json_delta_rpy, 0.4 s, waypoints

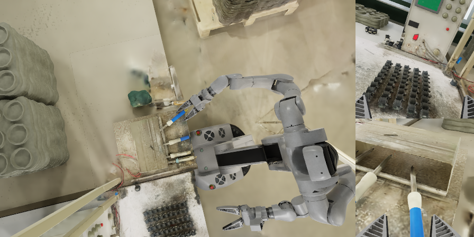R 438 -356 68, 78 33 -53, 39 -92 0, 55. L 364 253 184, 95 -1 -33, 10 -94 32, 119. Camera 523 -195 1444, -4 -11 -99, -97 23 2

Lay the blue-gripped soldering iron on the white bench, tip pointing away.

{"right": {"position": {"x": 9.7, "y": -10.8, "z": -6.0}, "rotation": {"roll": -0.2, "pitch": 0.5, "yaw": 2.2}}}
